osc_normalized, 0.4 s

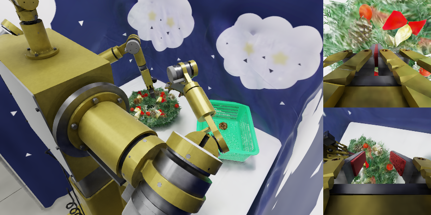R 570 62 141, 35 51 -78, 48 -82 -32, 54. L 534 191 62, 13 -23 -97, -50 -85 13, 0. Camera -141 -504 813, 56 52 -65, 68 -73 0

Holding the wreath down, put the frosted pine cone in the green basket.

[0.055, 0.087, -0.133, 0.000, 0.000, 0.000, -0.36, 0.000, 0.000, 0.000, 0.000, 0.000, 0.000, 1.00]
